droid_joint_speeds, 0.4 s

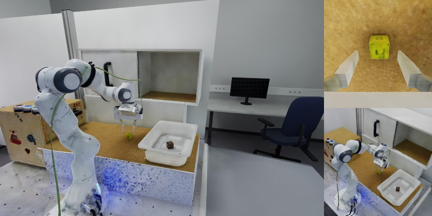R joints -15 -23 3 -146 -2 115 26, 360 -87 59, -14 -2 -99, 16 -99 0, 68. Camera -616 -633 561, 92 28 -29, 29 -96 0

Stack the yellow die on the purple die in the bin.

[-0.01, 0.06, 0.00, -0.09, -0.01, 0.15, 0.01, 0.21]
